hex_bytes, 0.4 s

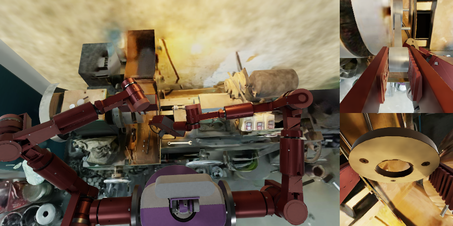R -87 982 323, -62 75 24, -71 -66 24, 72. L -141 831 348, 0 100 9, 100 0 5, 16. Camera 1105, -1 92 38, 100 1 0

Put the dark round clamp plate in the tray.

8C27A79438CA7E01D7A6A800800800800800800FFF
